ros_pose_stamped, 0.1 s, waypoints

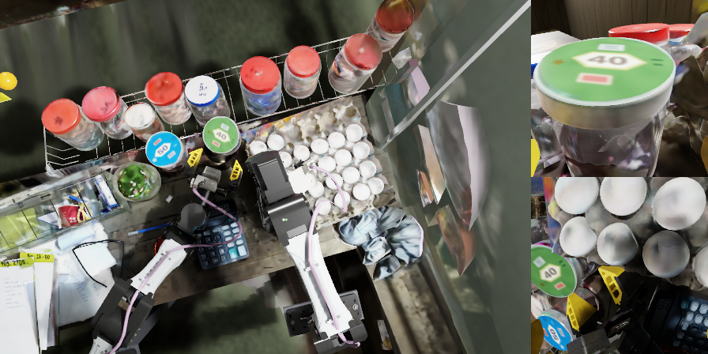R 382 -245 232, 31 10 -95, -92 -20 -33, 93. L 478 -135 80, 84 -53 -13, -54 -84 0, 94. Camera 350 -231 1235, 4 -1 -100, -24 -97 0
right_pose: {position: {x: 0.3824, y: -0.2448, z: 0.2323}, orientation: {x: -0.768, y: 0.619, z: -0.092, w: 0.137}}
right_gripper: {position: 0.0934}
left_pose: {position: {x: 0.4775, y: -0.1347, z: 0.0804}, orientation: {x: 0.722, y: -0.213, z: 0.632, w: 0.183}}
left_gripper: {position: 0.0937}

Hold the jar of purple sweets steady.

right_pose: {position: {x: 0.3822, y: -0.2441, z: 0.2326}, orientation: {x: -0.770, y: 0.617, z: -0.091, w: 0.138}}
right_gripper: {position: 0.0940}
left_pose: {position: {x: 0.4997, y: -0.1427, z: 0.0746}, orientation: {x: 0.725, y: -0.214, z: 0.630, w: 0.179}}
left_gripper: {position: 0.0944}
